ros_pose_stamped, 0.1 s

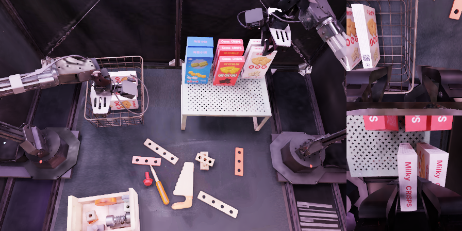R 280 -288 304, -2 16 -99, 100 1 -2, 20. L 122 248 169, -1 1 -100, -100 -9 1, 39. Camera -293 8 957, 44 0 -90, 2 -100 1
right_pose: {position: {x: 0.2797, y: -0.2878, z: 0.3044}, orientation: {x: -0.701, y: -0.708, z: -0.052, w: 0.065}}
right_gripper: {position: 0.0197}
left_pose: {position: {x: 0.1215, y: 0.2481, z: 0.1691}, orientation: {x: -0.739, y: 0.674, z: 0.008, w: 0.001}}
left_gripper: {position: 0.0386}

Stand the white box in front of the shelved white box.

right_pose: {position: {x: 0.2814, y: -0.2915, z: 0.3034}, orientation: {x: -0.701, y: -0.708, z: -0.056, w: 0.062}}
right_gripper: {position: 0.0000}
left_pose: {position: {x: 0.1214, y: 0.2481, z: 0.1692}, orientation: {x: -0.738, y: 0.674, z: 0.007, w: 0.001}}
left_gripper: {position: 0.0397}
